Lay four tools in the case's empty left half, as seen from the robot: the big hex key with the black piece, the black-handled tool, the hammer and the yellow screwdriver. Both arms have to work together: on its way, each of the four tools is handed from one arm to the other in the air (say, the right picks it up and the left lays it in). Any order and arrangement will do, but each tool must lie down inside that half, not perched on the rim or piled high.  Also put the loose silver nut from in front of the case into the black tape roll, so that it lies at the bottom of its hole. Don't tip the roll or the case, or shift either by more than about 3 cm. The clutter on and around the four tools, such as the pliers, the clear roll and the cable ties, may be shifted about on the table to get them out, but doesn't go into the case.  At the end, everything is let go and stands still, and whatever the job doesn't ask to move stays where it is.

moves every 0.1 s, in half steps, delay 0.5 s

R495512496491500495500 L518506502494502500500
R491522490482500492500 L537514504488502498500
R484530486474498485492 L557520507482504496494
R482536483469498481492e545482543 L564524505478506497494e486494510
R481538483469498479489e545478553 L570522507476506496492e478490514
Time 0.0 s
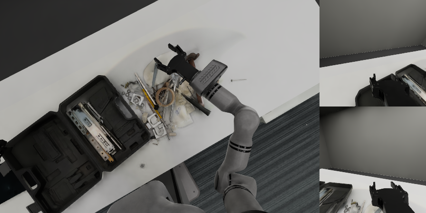C586 R504624305431528567570499571064e555615199 L364625228481558579597499524065e413612144

R488540485470498477494 L564522505475506498495
R484538484469496479491 L563522507475506498494
R480534485469496481494 L565522507477506499500
R482538483467498480491 L569520509477506499494e479484535
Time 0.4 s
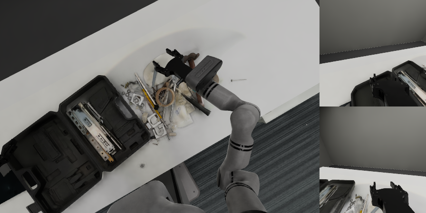C586 R502629302434542562571508570060e557614203 L372628228483566573597499523062e413612146

R482536485467498480494 L570520507478506497500e473480535
R482536485467498480491 L562520504477508499494
R482536485468498483494 L564522505475506498500
R481536483468498483491 L569522509476506496494
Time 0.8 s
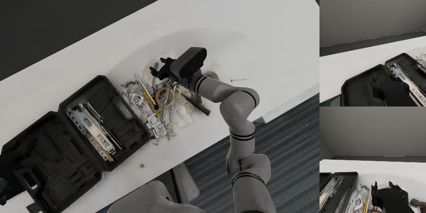C586 R498639298442567546572516567048e562609217 L387634229488580559598500519054e409610152

R482534483470498483494 L564520509478506497500e488474547
R486518491480498489500 L542512506486504497500e475476523
R488518492480500489494 L528508503489504501500
R489524488477500488494 L530510504490502499500
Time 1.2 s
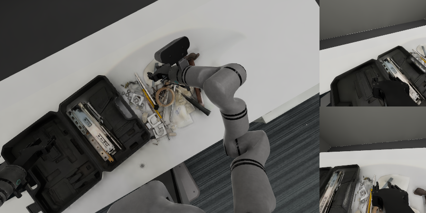C586 R495646295450582529574522563039e558605231 L400638230492588547599501517048e407607159

R487520489479498488500 L532510505490504499500e490482522
R488516492482500490495 L520506503492502499500e479478512
R490514492486498493495 L509502503
R492514493487498494500 L509502503498502499500
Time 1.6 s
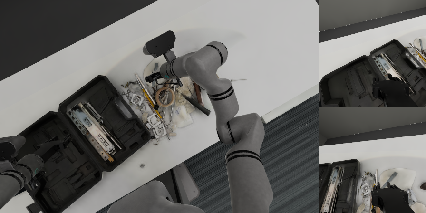C586 R492653292459590512576527559032e551600241 L411642231495594535599500514044e406603168

R493510496489500494500 L510504501e482484504
R492506497493500496500 L508502501e476480502
R494506498493498496500
R495508496491498495500
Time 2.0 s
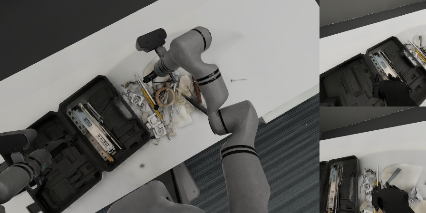C586 R490657289466594499578529555025e545595247 L416644231496596529599500513044e404600172

R492508497491500495500
R494506498494500498500 Le480482502
Le480482502
L496498501
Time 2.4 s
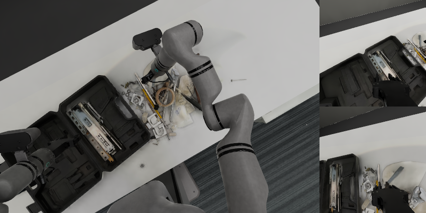C586 R489659288469595492580530552023e540591251 L417644231497596528599499512044e401598172

hold
hold
hold
hold
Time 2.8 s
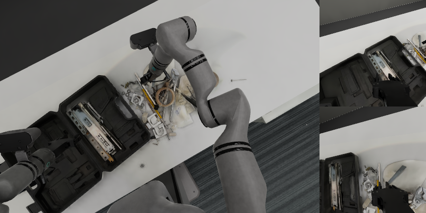C586 R488661287472595487580531551023e536589253 L417644231497596528599499512044e400597172

hold
R496504499
R494510500
R492512497
R494512498
R492514497
R494514498
R492512497502498501500
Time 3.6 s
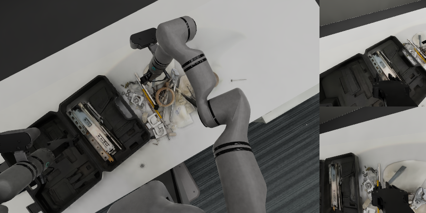C586 R488661288471595487580531551023e536588253 L417644231497596528599500512044e399596172

R492512497
R495514496
R497516497
R495516496
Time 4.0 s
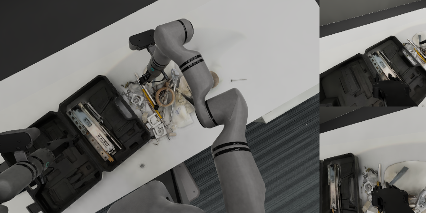C586 R486664288471595487580531551023e535589252 L417644231497596528599500512044e399596172

R494512498
R494512498
R495514496
R495514496
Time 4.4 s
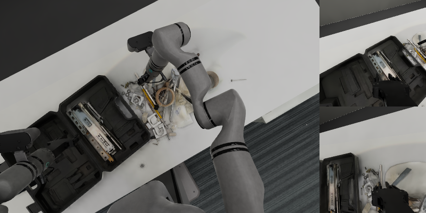C586 R485666288471595488580531552023e534590252 L417644231497596528599500512044e399596172

R495514496
R497514497
R498514495
R498514495
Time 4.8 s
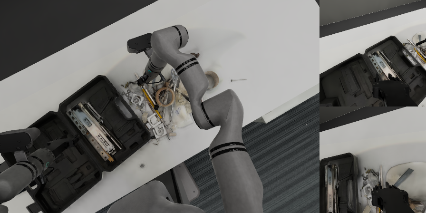C586 R484668288471595488580531552023e533590252 L417644231497596528599500512044e399596172

R495516496
R497514497
R495514496
R495514496
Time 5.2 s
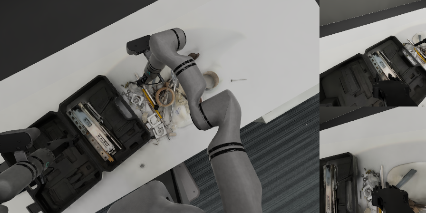C586 R483671287471595488580531552023e532590251 L417644231497596528599500512044e399596172

R498514495
R499508497
R500500500
hold
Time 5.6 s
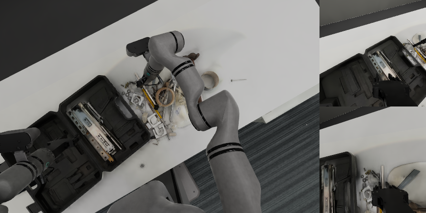C586 R482673287471595488580531551023e531590251 L417644231497596528599500512044e399596172

R502498501
R500500500
R501500498
hold
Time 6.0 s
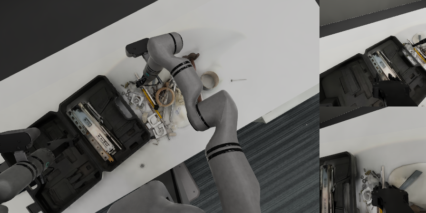C586 R482674287471595488580531552022e530590251 L417644231497596528599500512044e399596172

R501500498500500500479
R501502498500500500479
R501502498500500500488
R503502497500500500493
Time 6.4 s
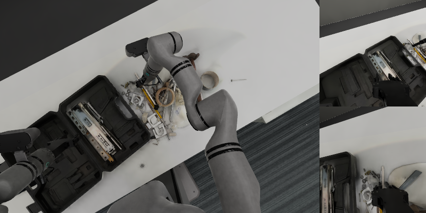C586 R482674287471595488580531552022e530590251 L417644231497596528599500512044e399596172

R503502497500500500493
R503504497500500500493
R499490496
R498476495
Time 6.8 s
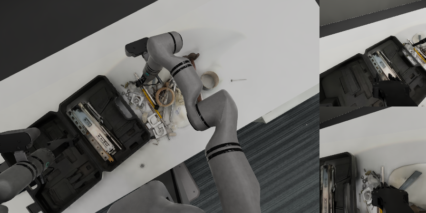C586 R481674287471595488579531552008e530590251 L417644231497596528599500512044e399596172

R489468490
R482464485
R475464481499502496493
R474462478502504494493
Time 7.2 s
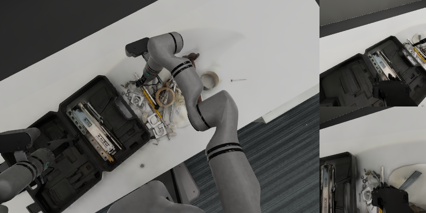C586 R481673287470595488579531553008e531590251 L417644231497596528599500512044e399596172

R473456480506510487493
R475452481512516479493
R476456483512514479493
R475460485510512482493
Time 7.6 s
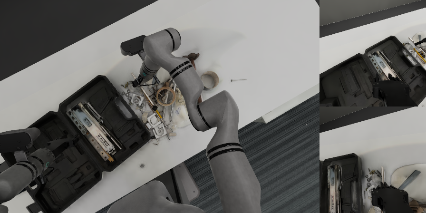C586 R479667285471595488580531552008e531591251 L417644231497596528599500512044e399596172

R490480492506508489493
R493492496
hold
hold
